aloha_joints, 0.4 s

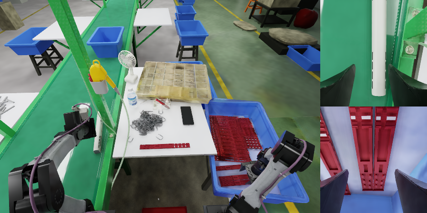R joints -48 129 54 -12 3 40, 207 -515 -144, -1 -6 -100, -100 -4 1, 73. L joints 12 86 55 -12 1 1, 389 388 105, 71 13 -69, 17 -98 0, 51. Camera -94 0 816, 69 -1 -73, -3 -100 -1
[0.204, 1.503, 0.965, -0.218, 0.018, 0.021, 0.58, -0.832, 2.256, 0.943, -0.218, 0.053, 0.694, 0.84]

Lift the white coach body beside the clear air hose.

[0.187, 1.578, 0.936, -0.108, 0.007, 0.010, 0.57, -0.844, 2.309, 0.939, -0.148, 0.056, 0.692, 0.84]
